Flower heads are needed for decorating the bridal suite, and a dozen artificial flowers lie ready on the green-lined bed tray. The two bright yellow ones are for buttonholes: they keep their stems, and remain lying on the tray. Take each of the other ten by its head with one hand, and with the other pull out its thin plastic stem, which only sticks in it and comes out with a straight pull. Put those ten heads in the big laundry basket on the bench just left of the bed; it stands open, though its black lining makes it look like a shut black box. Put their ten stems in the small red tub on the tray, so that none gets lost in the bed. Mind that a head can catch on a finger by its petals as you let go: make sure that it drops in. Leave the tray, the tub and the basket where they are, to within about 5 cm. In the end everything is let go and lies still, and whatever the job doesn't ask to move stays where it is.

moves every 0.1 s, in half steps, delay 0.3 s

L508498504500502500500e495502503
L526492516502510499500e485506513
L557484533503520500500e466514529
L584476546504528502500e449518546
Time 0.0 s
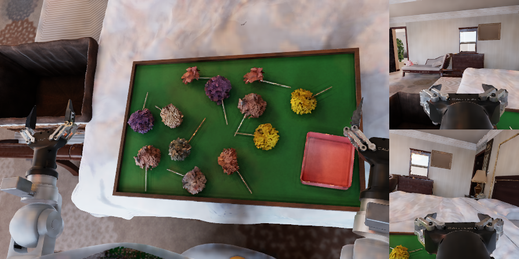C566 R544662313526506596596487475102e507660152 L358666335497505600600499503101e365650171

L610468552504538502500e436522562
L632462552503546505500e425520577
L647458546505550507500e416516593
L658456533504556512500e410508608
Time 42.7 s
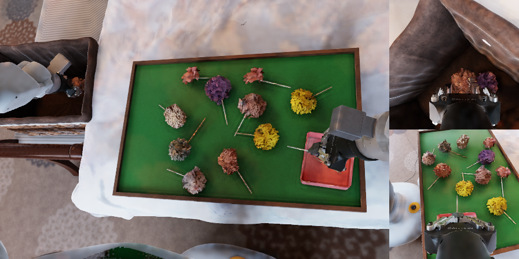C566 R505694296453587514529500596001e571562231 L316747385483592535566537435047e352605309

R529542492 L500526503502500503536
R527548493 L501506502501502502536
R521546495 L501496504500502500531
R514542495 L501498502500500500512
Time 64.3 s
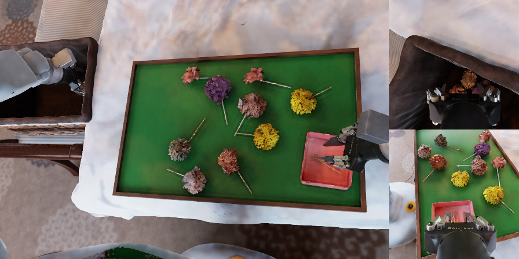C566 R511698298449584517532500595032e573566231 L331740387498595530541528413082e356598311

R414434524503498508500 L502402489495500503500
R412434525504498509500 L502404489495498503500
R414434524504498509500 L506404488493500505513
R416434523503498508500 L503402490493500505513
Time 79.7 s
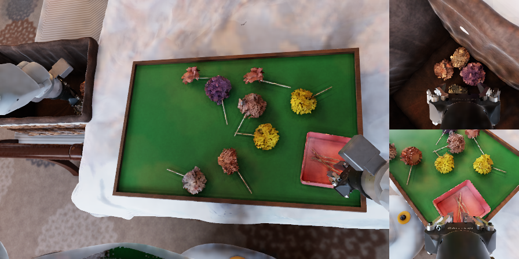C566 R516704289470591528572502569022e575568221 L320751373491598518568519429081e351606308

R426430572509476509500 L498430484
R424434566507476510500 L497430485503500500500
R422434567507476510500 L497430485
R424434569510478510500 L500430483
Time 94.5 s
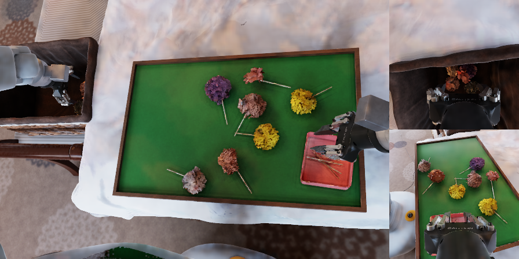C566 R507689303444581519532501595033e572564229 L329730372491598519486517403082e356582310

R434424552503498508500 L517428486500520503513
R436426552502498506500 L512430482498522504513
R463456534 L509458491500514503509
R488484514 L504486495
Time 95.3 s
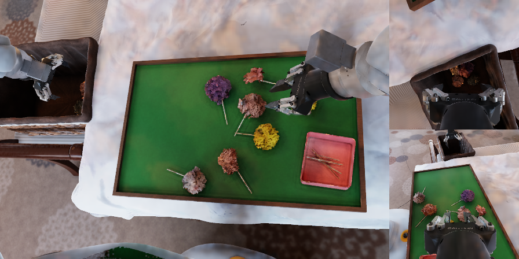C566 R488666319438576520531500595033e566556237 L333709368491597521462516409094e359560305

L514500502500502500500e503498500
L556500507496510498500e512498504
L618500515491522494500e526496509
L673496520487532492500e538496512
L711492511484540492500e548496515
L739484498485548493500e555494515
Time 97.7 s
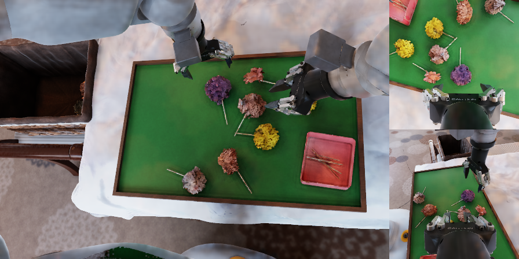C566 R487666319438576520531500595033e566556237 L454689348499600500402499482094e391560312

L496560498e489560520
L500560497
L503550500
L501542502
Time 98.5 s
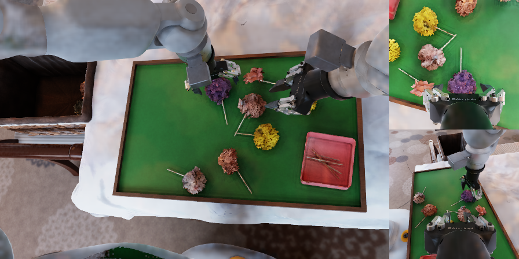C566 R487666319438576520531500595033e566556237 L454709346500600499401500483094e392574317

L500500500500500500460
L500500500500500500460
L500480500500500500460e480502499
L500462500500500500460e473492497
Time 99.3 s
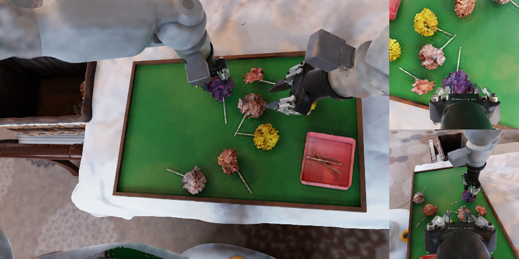C566 R487666319438576520531500595033e566556237 L454705346499600499402499482042e387575317

L526426436502480486490
L528430432502480486490
L525438428501482487490
L524440434501484487490
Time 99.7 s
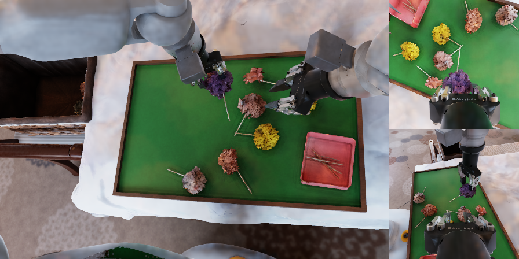C566 R487666319438576520531500595033e566556237 L457689340506600502405506470042e379566313

L514464461493444490490
L504486485487406492490
L499500498484394494490
L501502494482394495490e543436482
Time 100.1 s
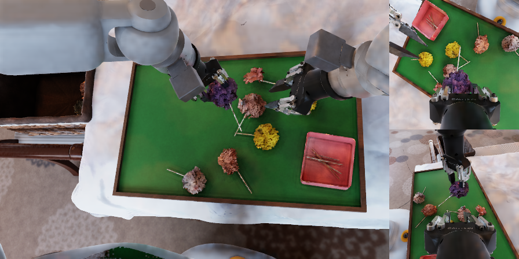C566 R487666319438576520531500595033e566556237 L462677328514599504414514451042e372560310

L502500499490442497490e548424478
L489498515502472503490e533444481
L486500512502494503490
L496502501
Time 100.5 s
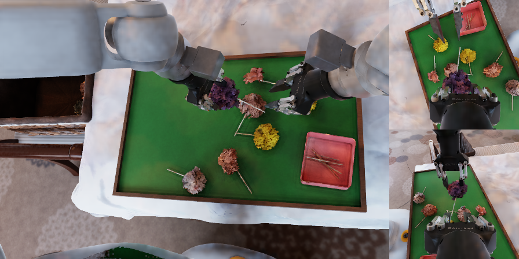C566 R487666319438576520531500595033e566556237 L464677325517598502459509409042e371561310

hold
hold
hold
hold
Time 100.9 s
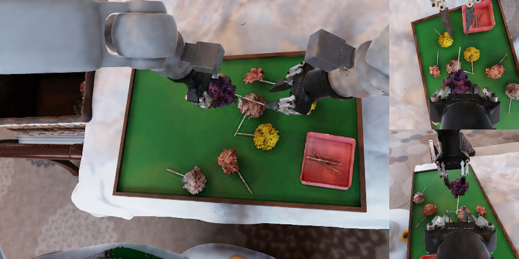C566 R487666319438576520531500595033e566556237 L463676327516599504470508405042e375554308

R489514505500504500500
R478526511502508499500
R470532506500508500500
R469530505498508501500
R472530505499508498500
R472528505499508498500
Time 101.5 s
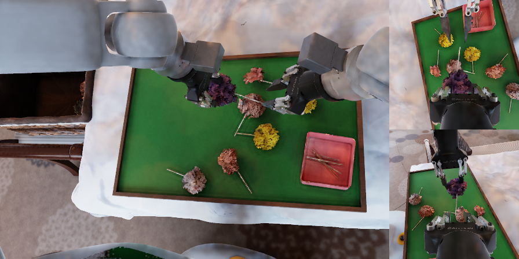C566 R485669321440576523535499594033e565557240 L463676327516599504470508405042e375554308

R473526504500504500489
R476526505500500500489
R485516503498498501470
R494506502500500500476
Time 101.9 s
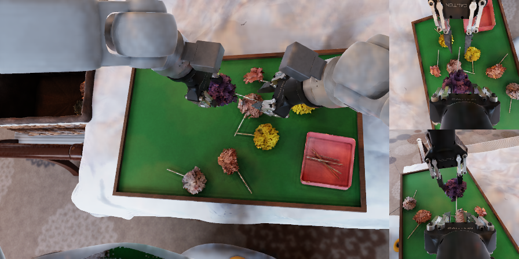C566 R480675323442577527541499591032e564559245 L463676327516599504470508405042e375554308

R500500503501500502487
R497500500
R513502494
R525502487
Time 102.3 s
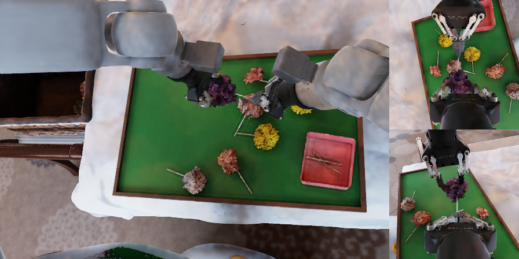C566 R478677323442577527541499591001e563561248 L463676327516599504470508405042e375554308

R531504485
R525502487
R521500492
R515500494
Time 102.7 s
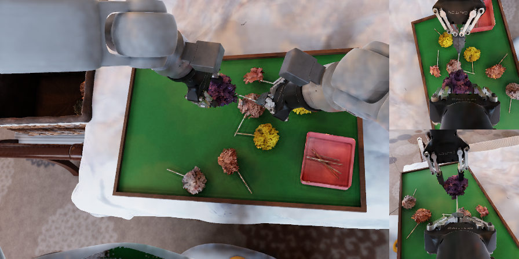C566 R480678322441576526540500592001e564561246 L463676327516599504470508405042e375554308

R515500494
R515500494
R515500494
R512500496
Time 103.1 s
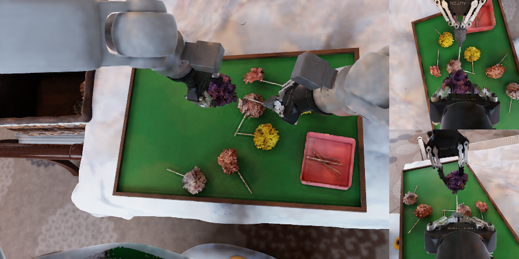C566 R484678320441576526540500592001e566561243 L463676327516599504470508405042e375554308

R508500497
hold
hold
hold
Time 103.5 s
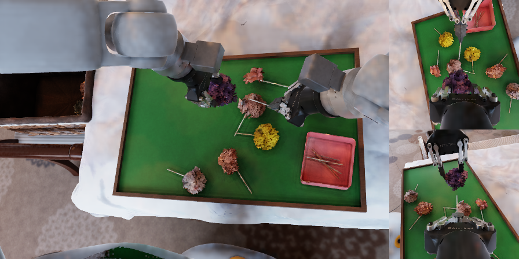C566 R486679319441576526540500592001e567562241 L463676327516599504470508405042e375554308

hold
L482502530502494499490e486502498
L427512612509476496490e451512493
L332528709515454494490e404524482
L363524653510466498490e431518485
L287536663511460502490e415526477
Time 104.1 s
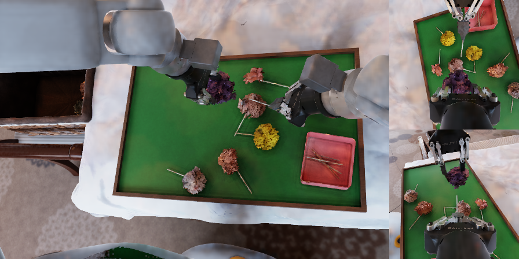C566 R487679319441576526540500592001e567562241 L462676329516599504471509405042e374554307

L160558688518448505490e378542456
L211552638513452508490e404536465
L177564569506456513490e410540456
L301536537505478507490e445524470
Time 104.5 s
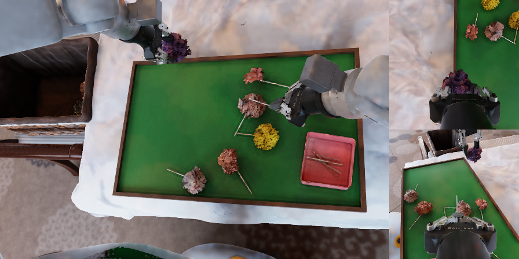C566 R487678319441576526540500592001e567562241 L423682369515597521500521402042e357559303

L162570503503460518490e417542448
L137574457501466519490e413546436
L209562448497468517490e434538448
L298546432496478512490e458528461
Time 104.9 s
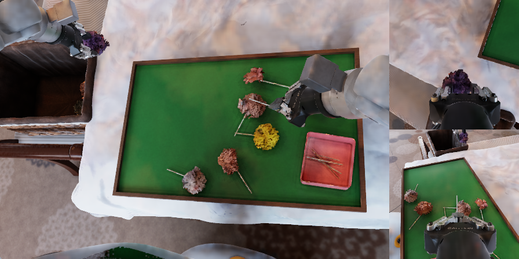C566 R487678319441576526540500592001e567562241 L365693385502596529524528407042e338567294

L362524453499488508490e469518470
L392526451496488508490e478516479
L480506489
L505498504
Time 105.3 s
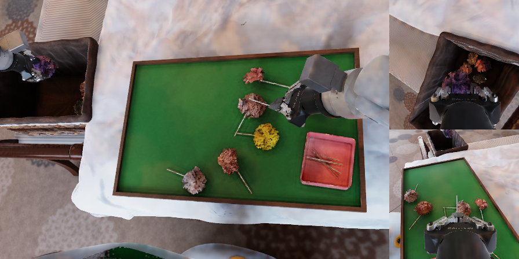C566 R487678319441576526540500592001e567562241 L313704376487595528537531412042e327573286

L504500502
hold
hold
hold
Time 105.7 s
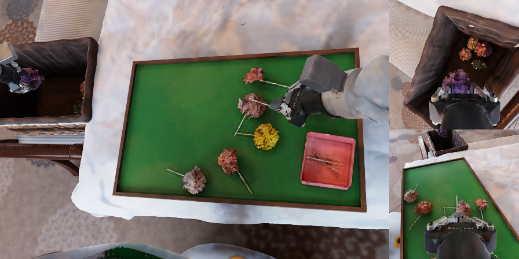C566 R487678319441576526540500592001e567562241 L304706372484595526539531413042e324575284

hold
R513508491499502498500 L500522500
R528516480499502496500 L497544502
R536520475498502494500 L493554500
R533520474 L492554503
R533518474498502497500 L493552505502500499490
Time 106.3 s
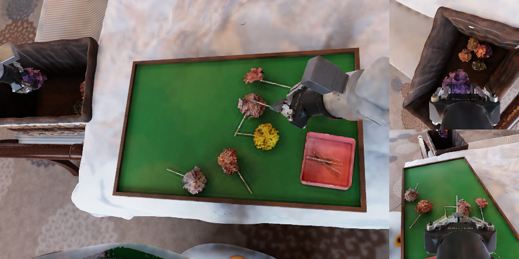C566 R488679318441577527540499591001e568562240 L305709372484595526539530413042e325576285

R535520473497502495500 L493554505
R534518476 L491554501
R533518474498502497500 L494552502
R533520474498504497500 L492552503
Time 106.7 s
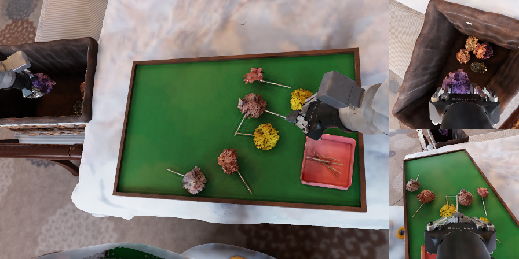C566 R494683313444579526541499591001e570562236 L305718373485595527539530413042e327582289

R533520474498502497500 L491552504
R534520476497502495500 L493552505
R534520479 L493552505
R531524478498502497500 L493554505
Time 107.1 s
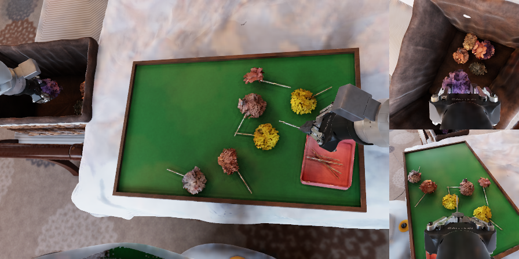C566 R501687308446580525542499591001e571563231 L304729373485595527539530413042e331590294

R533528477498504497500 L491554504500500500490
R531530481499502496500 L491552504
R529534482498502494500 L488552504
R525538483 L491548504
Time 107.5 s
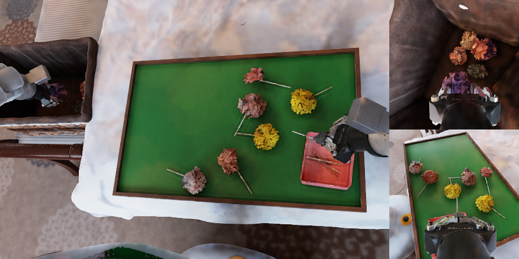C566 R508692302449583524543500590001e573564227 L303742374486595527540530413042e336601298

R522540482498502497500 L492542503
R521544485 L493520505502500499540
R518544487 L495504503502500499540e516506508
R515542490 L494494502501498502536e514494512
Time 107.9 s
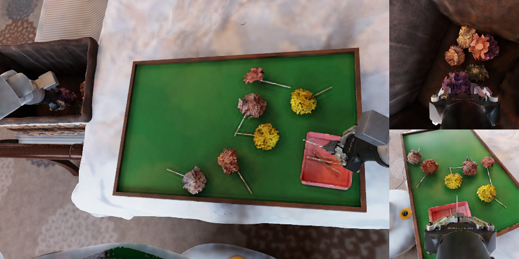C566 R513698299452584524544499590001e574566227 L302752375486595527540530413042e340612300

R510538490 L493494500498502504517
R507522495499502498520
R502508499499502498520 L498496501
R500482503500498500516 L497478500
